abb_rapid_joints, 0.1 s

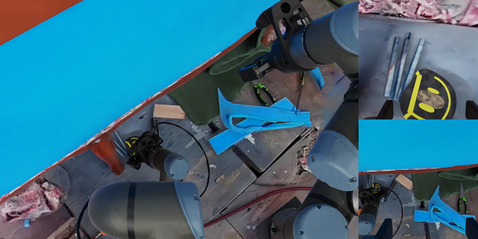R joints -74 -55 -112 -78 83 15, 374 -368 626, 46 -1 -89, -1 -100 0, 87. L joints -125 -154 -102 17 121 -43, 556 -82 42, 67 16 -72, 26 -97 2, 88. Camera 153 0 1268, 30 -21 -93, -57 -82 0
T_ROB_R: MoveAbsJ [-73.7,-54.7,-111.8,-78.1,83.3,15.2], vmax, fine, tool0;
T_ROB_R: g_MoveTo 87.2;
T_ROB_L: MoveAbsJ [-125.2,-154.1,-102.4,16.7,120.9,-42.7], vmax, fine, tool0;
T_ROB_L: g_MoveTo 87.6;

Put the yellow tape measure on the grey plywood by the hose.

T_ROB_L: MoveAbsJ [-125.0,-154.6,-102.0,16.9,120.8,-42.5], vmax, fine, tool0;
